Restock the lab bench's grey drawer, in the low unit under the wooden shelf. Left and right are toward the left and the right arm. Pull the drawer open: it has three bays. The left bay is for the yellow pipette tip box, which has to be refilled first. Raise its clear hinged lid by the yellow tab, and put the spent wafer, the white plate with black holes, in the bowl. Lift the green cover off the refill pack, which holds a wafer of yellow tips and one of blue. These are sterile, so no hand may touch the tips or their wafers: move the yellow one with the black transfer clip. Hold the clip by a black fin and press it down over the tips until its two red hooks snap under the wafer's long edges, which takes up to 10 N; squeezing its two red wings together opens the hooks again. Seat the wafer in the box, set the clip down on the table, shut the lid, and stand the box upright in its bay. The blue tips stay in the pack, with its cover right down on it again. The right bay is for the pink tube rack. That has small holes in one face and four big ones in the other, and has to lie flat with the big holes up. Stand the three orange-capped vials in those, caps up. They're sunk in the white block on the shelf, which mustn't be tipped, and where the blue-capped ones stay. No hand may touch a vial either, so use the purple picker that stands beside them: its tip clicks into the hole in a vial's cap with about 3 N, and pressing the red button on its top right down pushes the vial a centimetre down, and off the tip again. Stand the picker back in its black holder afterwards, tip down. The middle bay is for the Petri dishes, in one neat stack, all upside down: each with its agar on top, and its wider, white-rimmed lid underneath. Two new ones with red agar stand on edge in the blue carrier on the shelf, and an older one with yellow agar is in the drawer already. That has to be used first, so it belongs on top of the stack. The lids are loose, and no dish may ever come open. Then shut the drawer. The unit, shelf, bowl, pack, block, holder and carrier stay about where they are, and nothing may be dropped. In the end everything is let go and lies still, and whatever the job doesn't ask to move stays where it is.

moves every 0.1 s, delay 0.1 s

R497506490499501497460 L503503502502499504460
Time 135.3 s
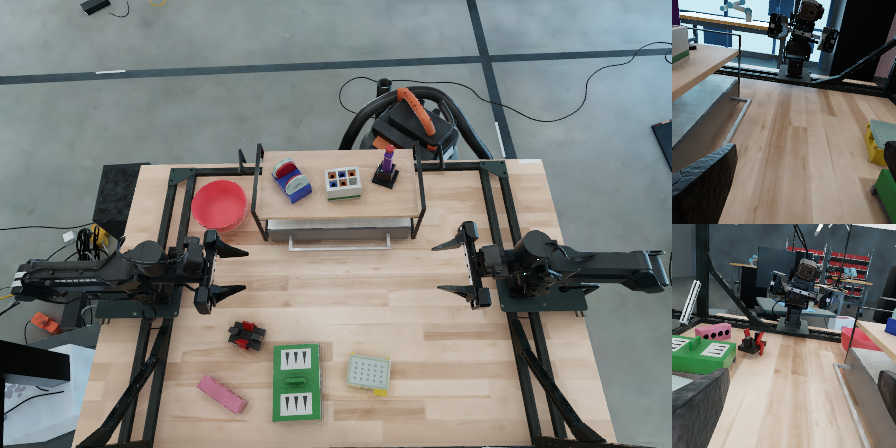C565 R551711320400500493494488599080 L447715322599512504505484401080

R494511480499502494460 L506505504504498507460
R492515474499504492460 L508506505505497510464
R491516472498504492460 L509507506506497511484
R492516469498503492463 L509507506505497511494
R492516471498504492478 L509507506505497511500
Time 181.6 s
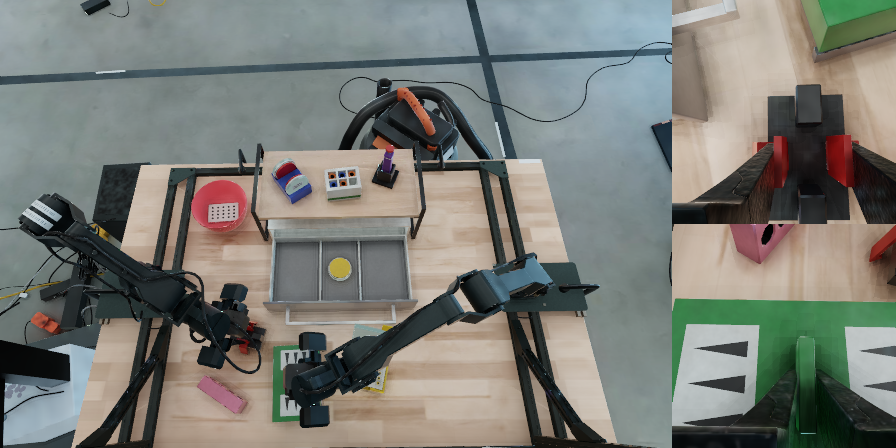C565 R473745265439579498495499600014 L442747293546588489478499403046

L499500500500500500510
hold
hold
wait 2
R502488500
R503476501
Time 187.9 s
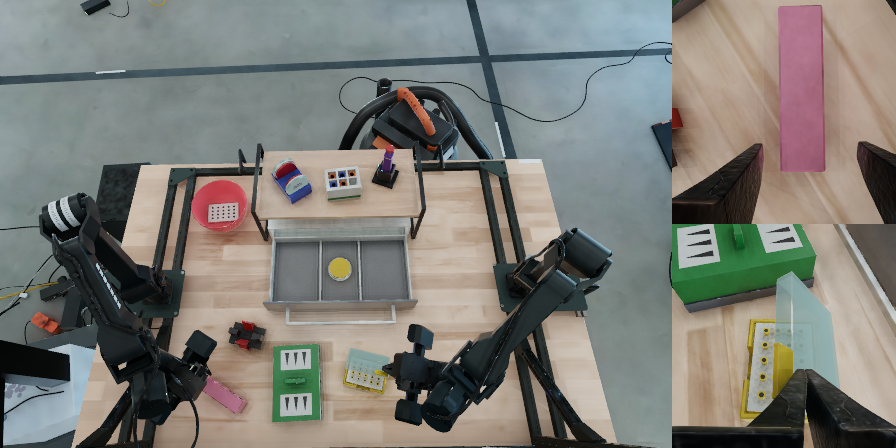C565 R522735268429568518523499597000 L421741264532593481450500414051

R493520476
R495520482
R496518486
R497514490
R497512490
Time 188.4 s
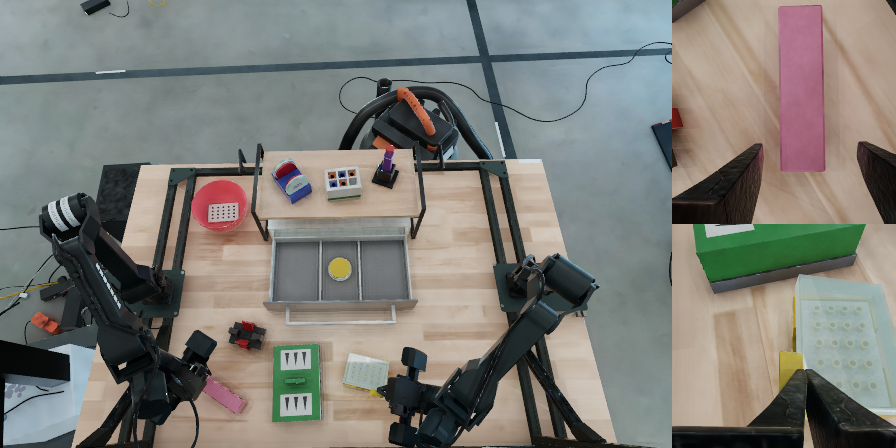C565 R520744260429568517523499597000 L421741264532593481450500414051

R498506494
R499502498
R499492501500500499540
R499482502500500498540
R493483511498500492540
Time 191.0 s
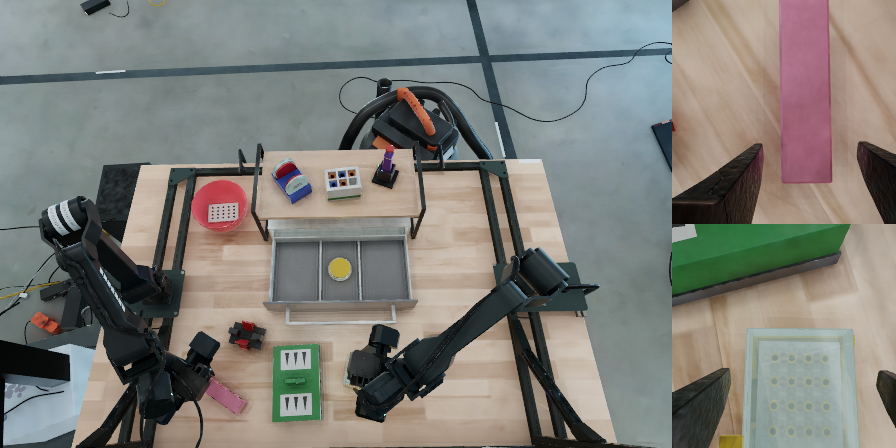C565 R509744271452587512524500597079 L422747264532593481449500414051

R493523501 L504518497
R497522501 L502512499
R498515500 L501505500500500500460
R499510500 L500501500500500500460
R500504500500500500460 L500500500500500500462
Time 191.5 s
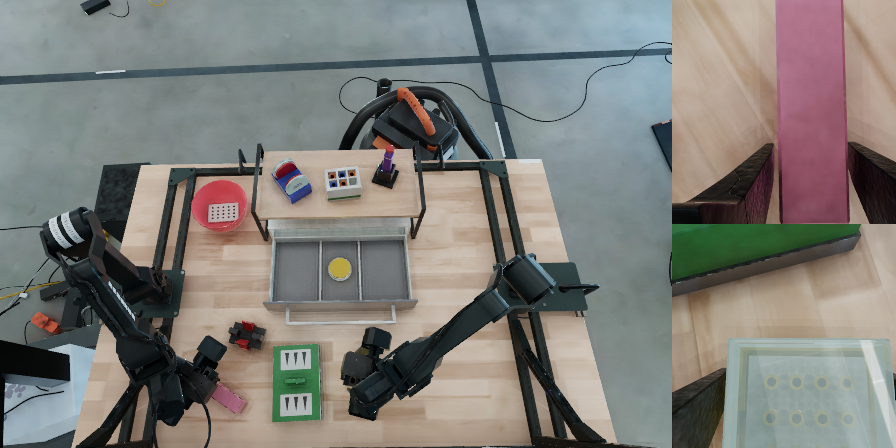C565 R506754271452587512524500597079 L423753263532593481449500414034

R500502500500500500460 L500500501500500500471
R500500500500500500460 L500500500500500500471
R500500500500500500460 L500500500500500500471
R500500500500500500460
R500487501 L500487500
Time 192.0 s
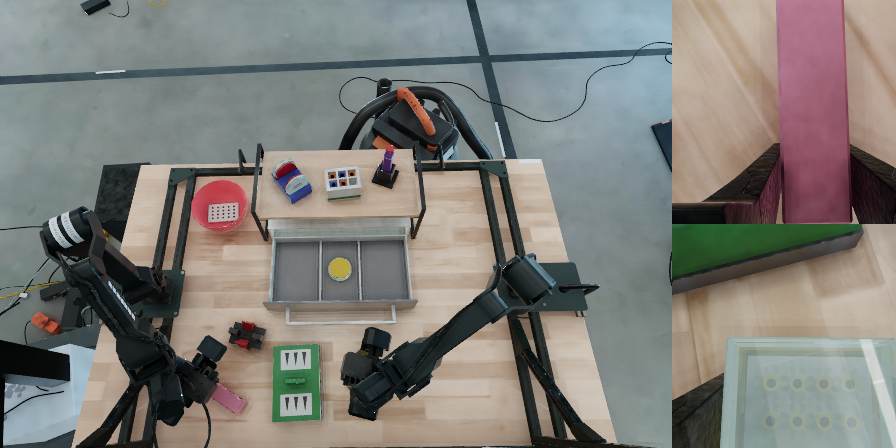C565 R506754271452587512524500597068 L423753263532593481449500414030

R500475501 L501473500
R489467515500498501490 L506465506507499498490
R478464529500496501490 L510465512515499497490
R475472535500496501490 L512472513516499496490
R478480530500497501490 L510480512514499497490
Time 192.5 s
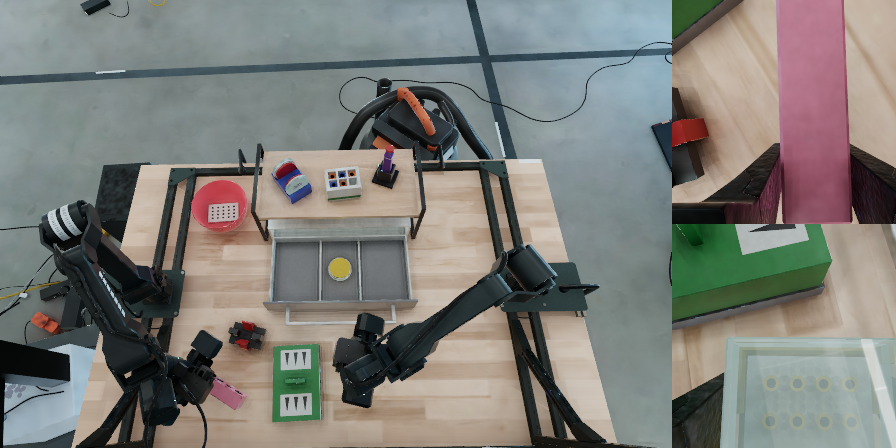C565 R502743279452587511521499598068 L426740266535594493450512414030

R480485526500497501490 L509484510513499497490
R486489517 L506489506508499498490
R486490518500497500490 L506489507508499498490
R482488522500496501490 L507486508511499498490
R478486529500496501490 L509483509513499497490
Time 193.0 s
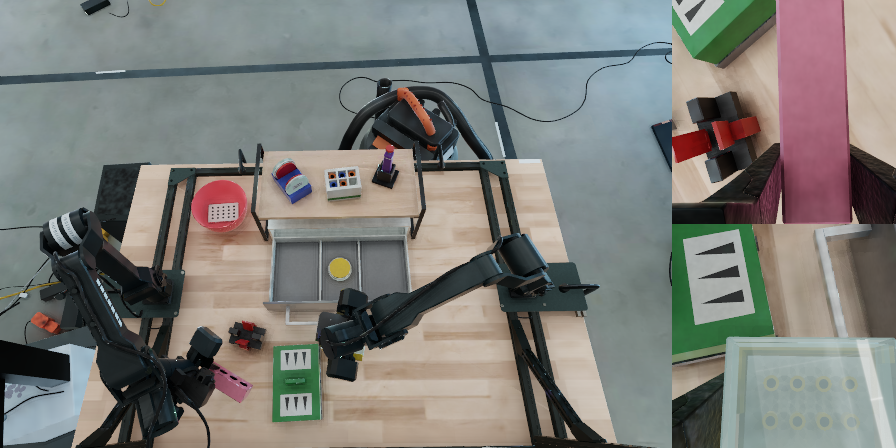C565 R492737292452587508515500599068 L430732270539591513452532418030

R486490519 L506489507508499498490
R486490517500498501490 L506489506508499498490
R482489522500497501490 L507487508510499498490
R478487530500497501490 L509483509512499497490
R486490520 L506490507508499498490
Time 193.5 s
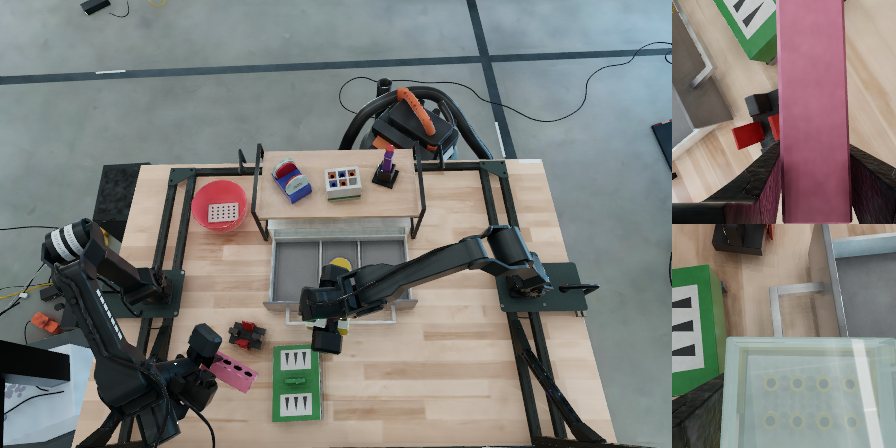C565 R484733303451587506512499599068 L433726274541587528454546424030

R486494518500497501490 L505493504505500498490
R482495524500496501490 L504493504505500499490
R477494531500496501490 L504491505507499499490
R485494520 L503494504505499499490
R486501518500498501490 L502498502
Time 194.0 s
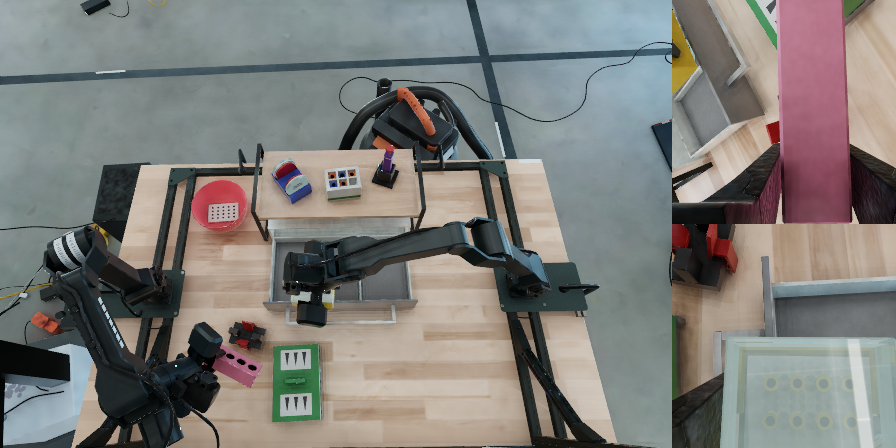C565 R476732315451587504507499600068 L436722277543582537455555430030

R483507522500497501490
R479510530500497501490
R486504519
R488508514500498501490
R486515516500497501490
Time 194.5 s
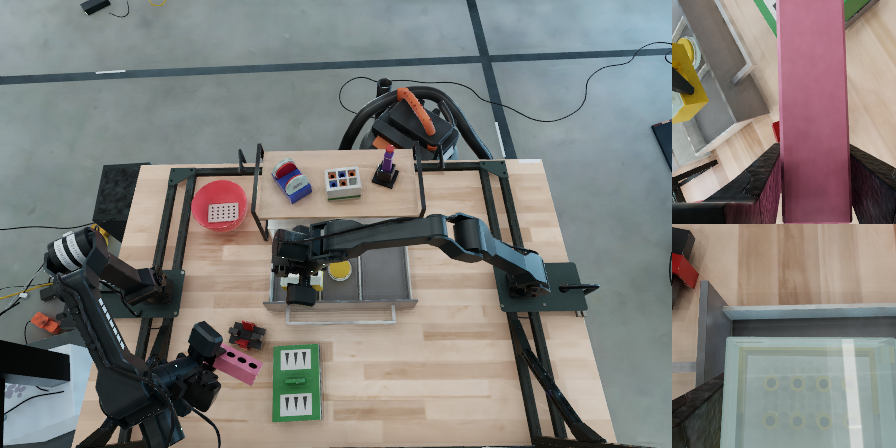C565 R469736325451587502503500600068 L436722277543582538456556430030

R485518519
R490511514
R493509507500498501490
R494510505
R495512505
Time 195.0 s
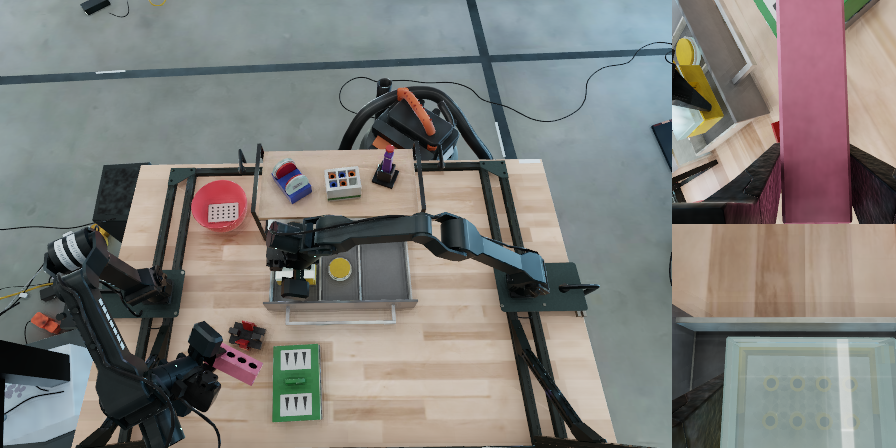C565 R464745331451587500500500600068 L436722277543582538456556430030

R496507505
R497504501
R498505499
R499505500
R499503500
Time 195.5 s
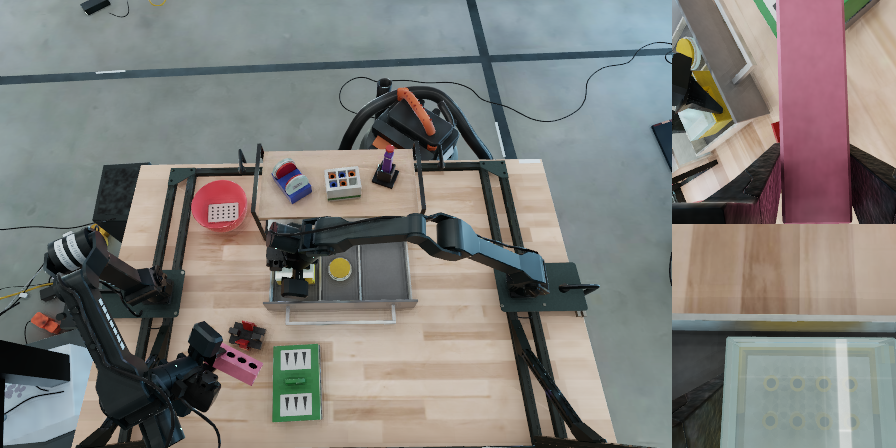C565 R463750333451587500500500600068 L436722277543582538456556430030

R498501500
R499501500
R499502499
R499503500
hold
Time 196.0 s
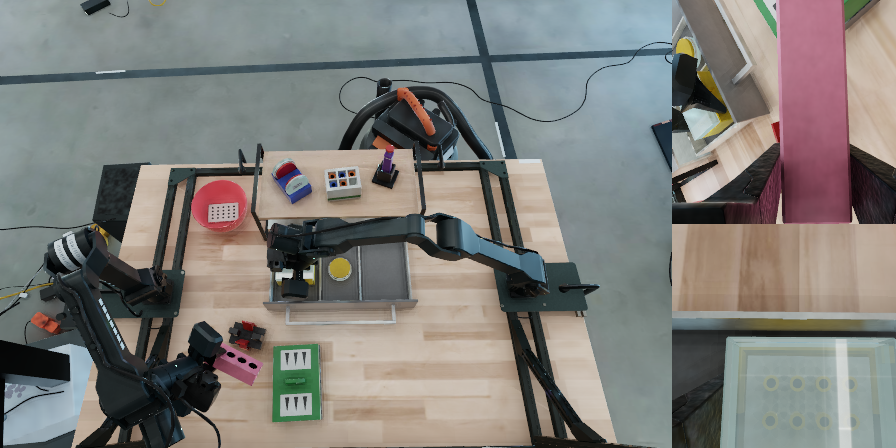C565 R463751333450587500500500600068 L436722277543582538456556430030

hold
hold
hold
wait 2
R501500500500500500514
R501500500500500500512
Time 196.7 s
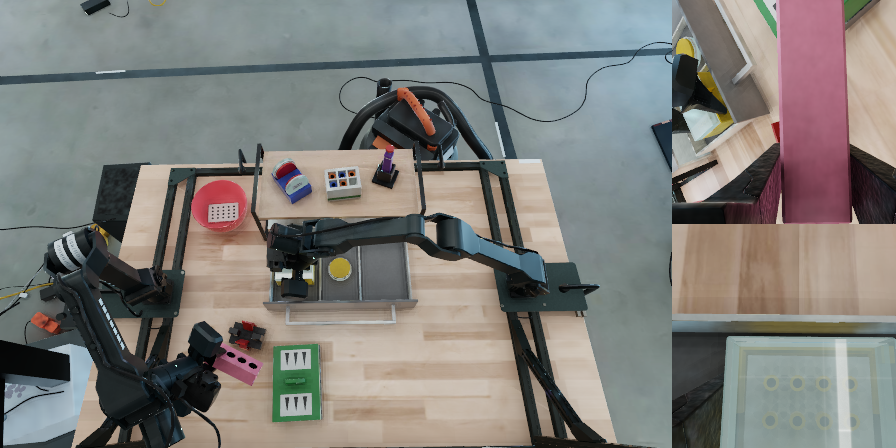C565 R463751333450586500500500600068 L436722277543582538456556430030

R500500500500500500511
hold
R499498500
hold
hold
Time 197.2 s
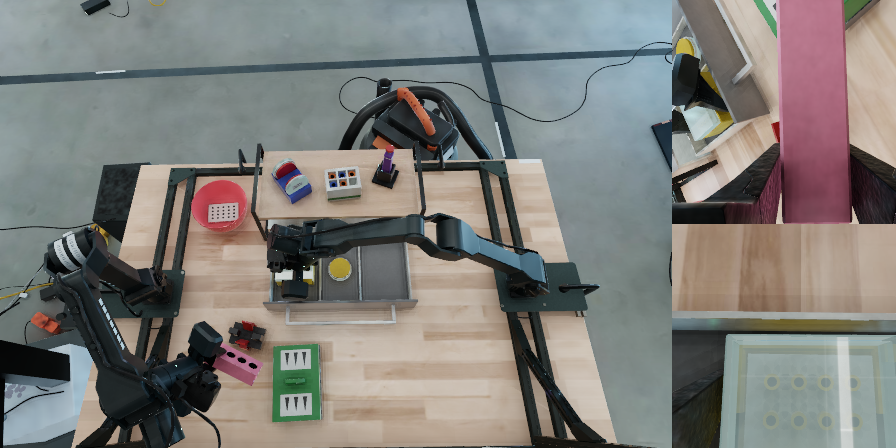C565 R463752333450587500499500600079 L436722277543582538456556430030

R500488501
R500477500
R510470499499501500487
R520471497497501499487
R521477497497501499491
R524480497496502499500 L506499505502500499490
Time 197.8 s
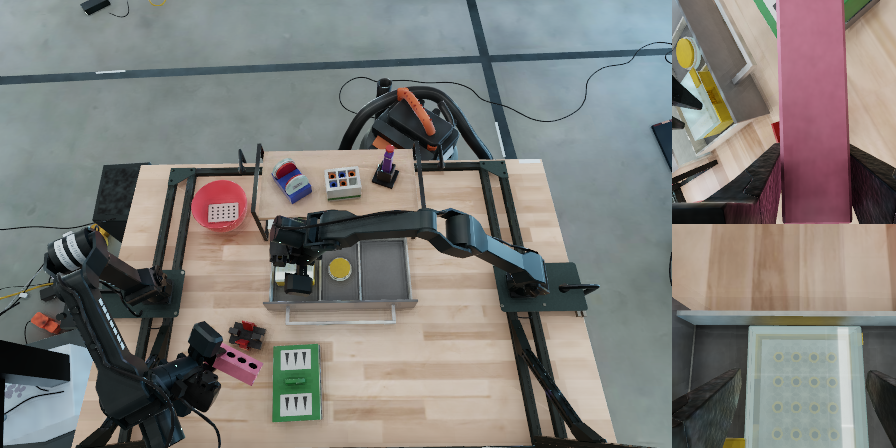C565 R468740332451587498500502600067 L436722277543582538456556430030

R529482496495502499500 L514498510503500499490
R531483495495502499500 L517498514504500499490
R530484496495502499500 L522497518506500499490
R530483496495503498500 L527497521508499498490
R530484496495503498500 L530496523508499498490
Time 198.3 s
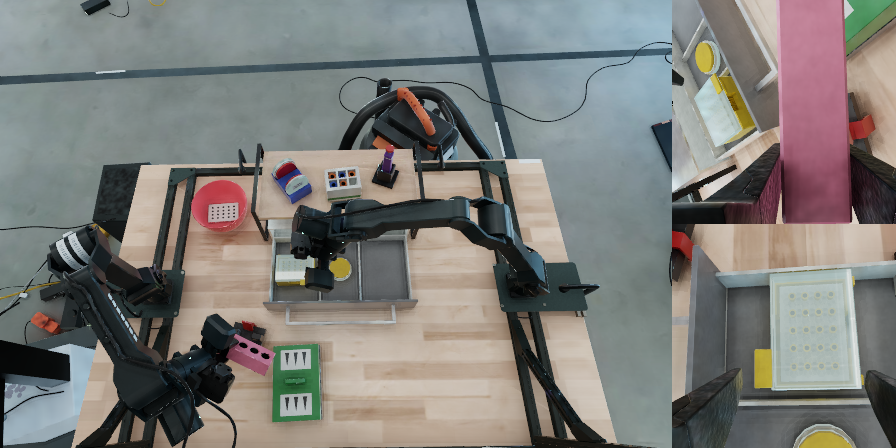C565 R482731331452587493504510599066 L444721283545578544457561434030

R520489498497502499500 L519497515506500499490
R519490497497501499500 L519497515505500498490
R525486497496502499500 L525497518507499498490
R529482497495502499500 L530496524508499498490
R520489497497502499500 L521497516506499499490
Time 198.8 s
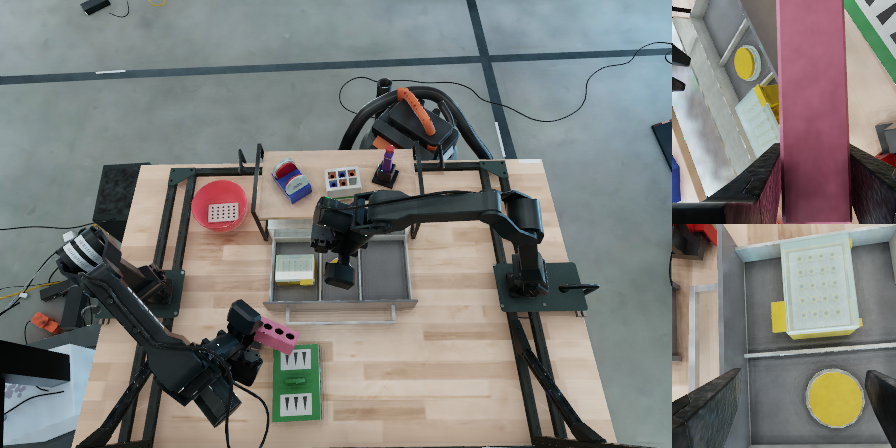C565 R494723329453588489508516598066 L456720292546571553459570441030

R520489497497502499500 L520497516506500499490
R525487496496502498500 L525496518507500498490
R530483497495502498500 L529496524508499498490
R520489498497502499500 L520497516505499498490
R519489497497502500500 L520497516505499499490
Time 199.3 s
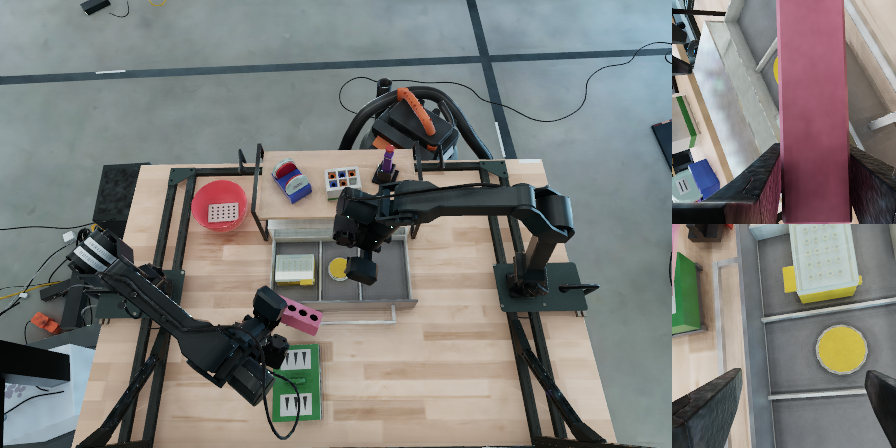C565 R505716327455588485511522597066 L469718302548564560461577449030

R523487497496502499500 L525496519507499499490
R528483496496502499500 L530496523509499498490
R519489498497502499500 L520497516506500498490
R514493498 L520496516505500498490
R512493499498501499500 L525495519507499498490
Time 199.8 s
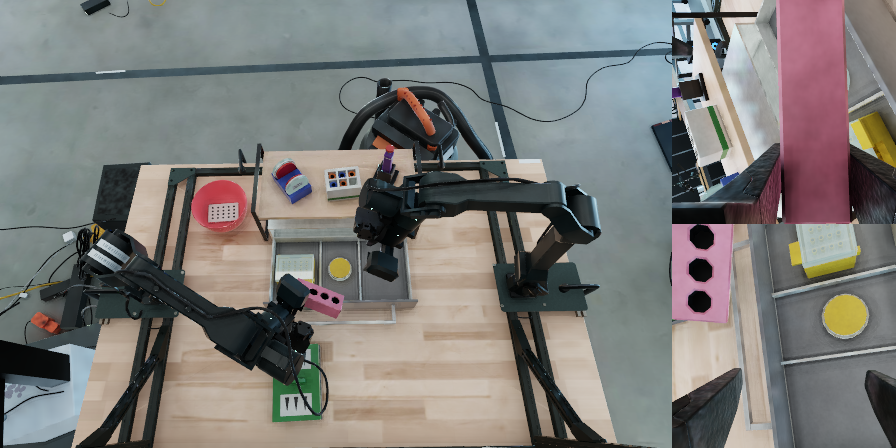C565 R516710326455587482514527595066 L480717310549556567463583457030

R514492499498501499500 L530495523508498498490
R510495499 L520496516506499499490
R504498500 L519497515505500499490
L521496516506500499490
L521496516506499499490
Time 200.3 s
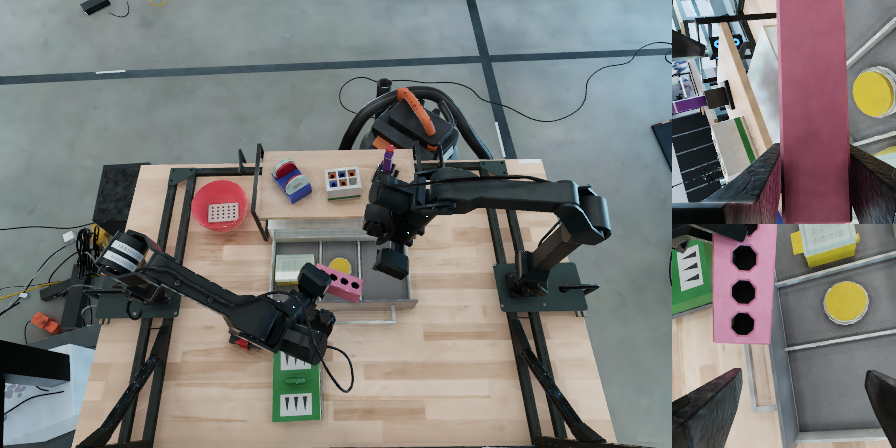C565 R520708326455587480515529594066 L492716319550548572465587466030

L517496513505499498490
L513497509503500498490
L510499508503500499490
L509499507
L507499506502499500490
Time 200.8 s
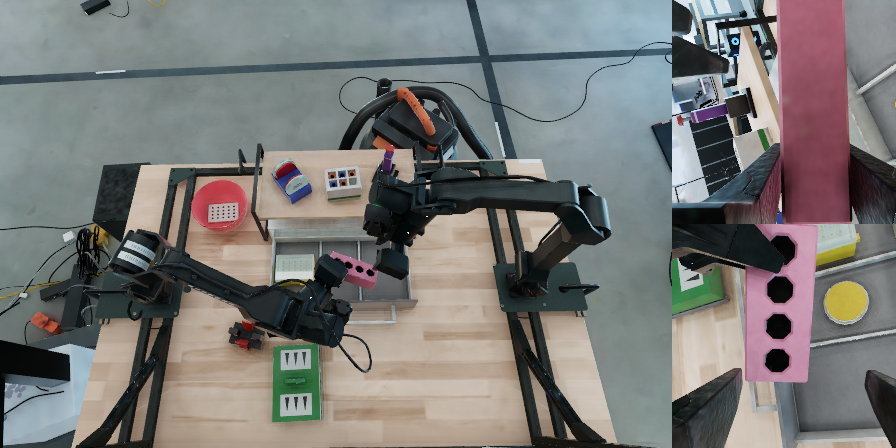C565 R520708326455587480515529594066 L499715324550541576467590472030

L506498504
L505499504501500500490
L504499503
L504500503502500500490
L504499503
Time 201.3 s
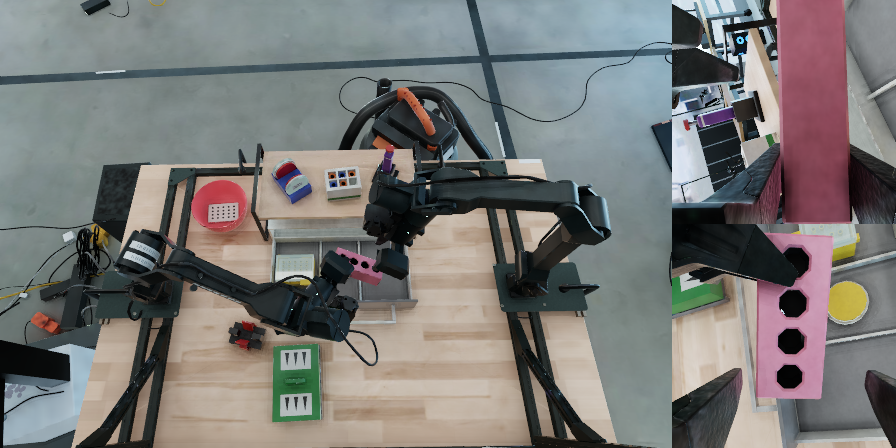C565 R520708326455587480515529594066 L502714326550540577467591474030

L504500503
L502499502
hold
hold
hold
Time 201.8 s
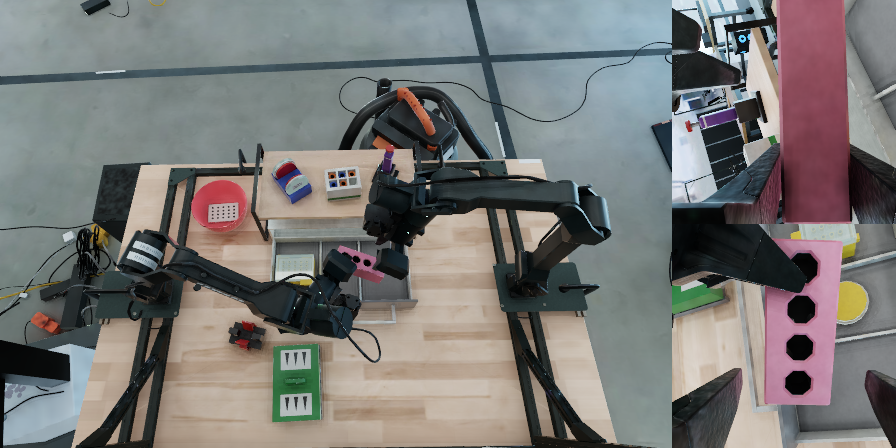C565 R520708326455587480516529594066 L503714327550539577467591476030

hold
R497509497499501501500
R494520494
R490524493499501501500
R489522495
R491516497
R495510498
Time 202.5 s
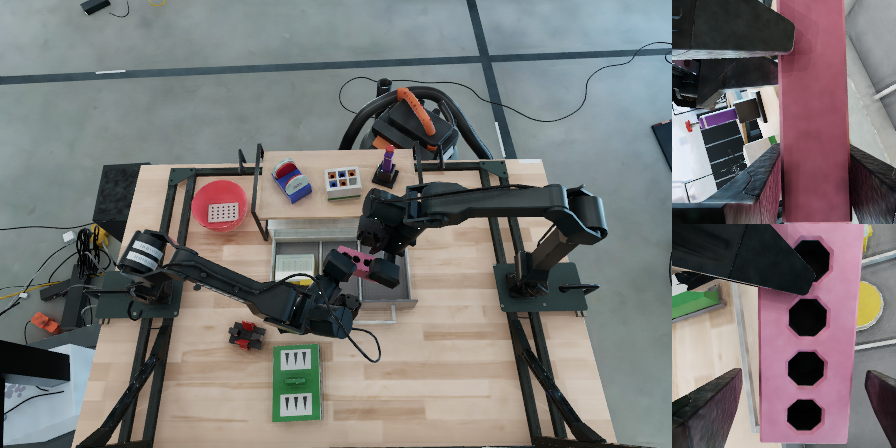C565 R516717323454587480517531594066 L503714327550539577467591476030

R498504498500500501460
R500502500500500500460
R500501500501500500460
R500500500501500500460
R500501500500500500460
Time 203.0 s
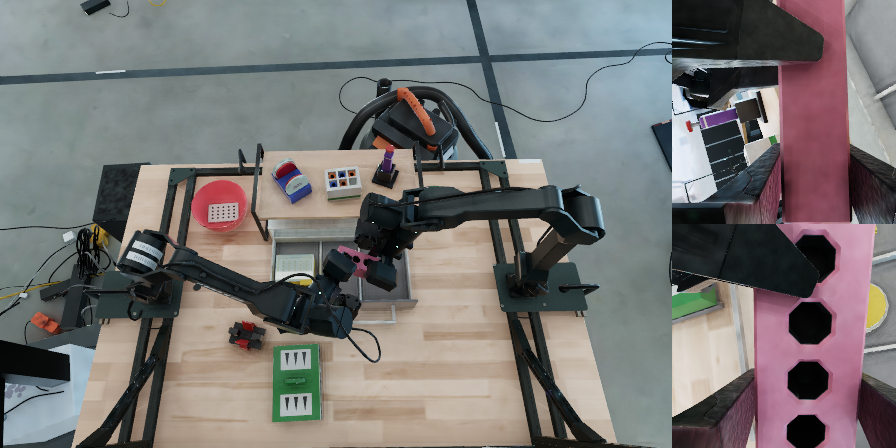C565 R515718323454586480516531594048 L503714327550539577467591476030

R500500501500500500460
L500501499500500499527
L500501499500500499527
L500501500500500500524
L500500501500500500506
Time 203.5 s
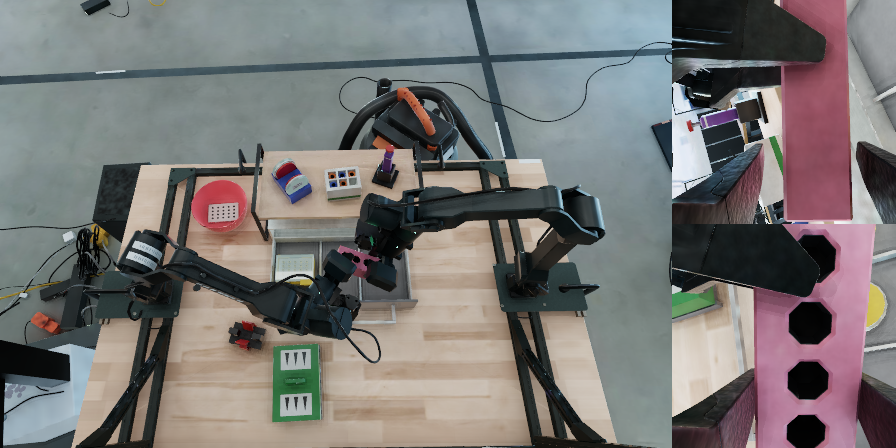C565 R515719323454587480517530594048 L503714327551538577468592476053

hold
hold
hold
L494496490
L487492480
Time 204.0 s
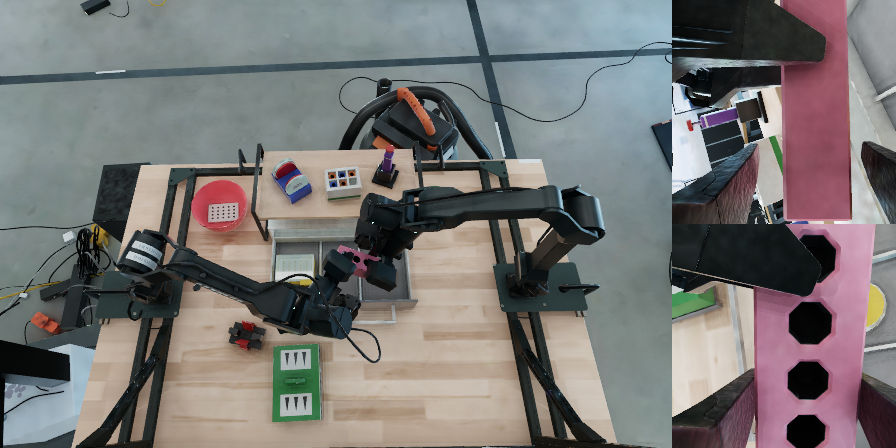C565 R515719323454587480517530594048 L503714327551538577468592476055

L480488482496499496477
L476488490491497493477
R505506502502498498490 L479492506488495489485
R511514505505496494490 L483497518486494488500
R517523508508494491490 L486499524486495488500
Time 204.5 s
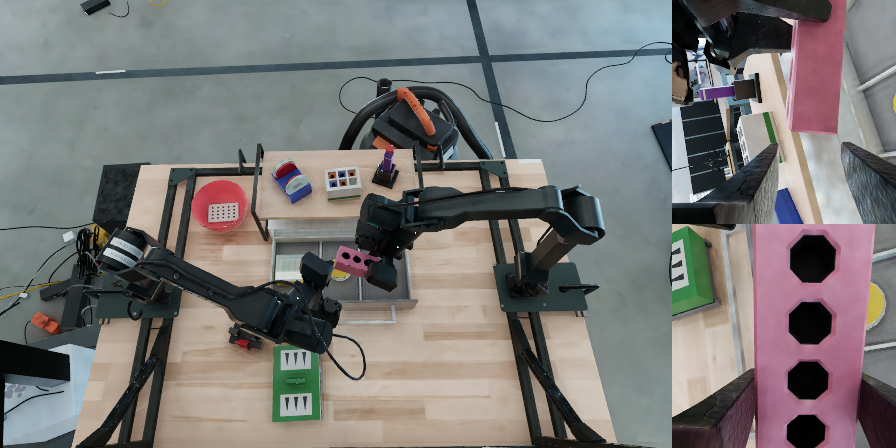C565 R516720323456588481516528595048 L493709323551542575479591463033

R521529510509493489490 L487499523487495488500
R515521508506495492490 L491500514491497492500
R515519508507495492490 L491500513491497492500
R518525510509494490490 L489499517490496490500
R516522508507495492490 L491499515492497492500
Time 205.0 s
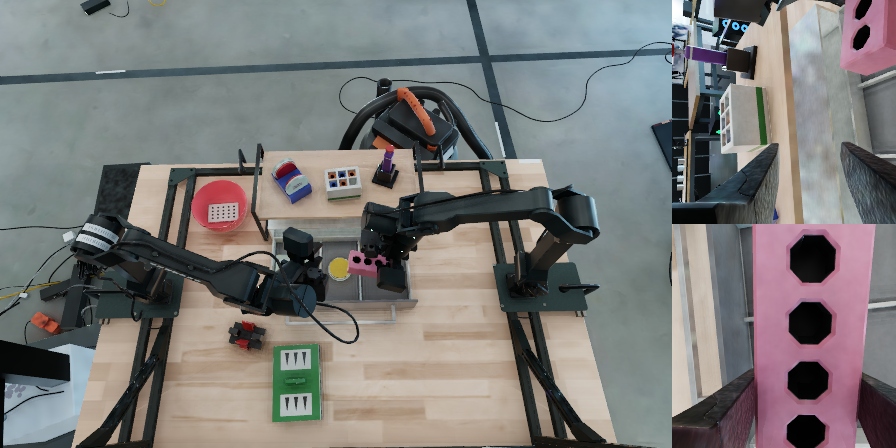C565 R525731328471595489509514599048 L488709332553547570498584445033

R516521508506495492490 L491498515490497491500
R518524509508494491490 L488498519488496489500
R515527508507495492490 L485498523486495487500
R509525505504496495490 L485499523486495487500
R503523502 L486499523486495487500
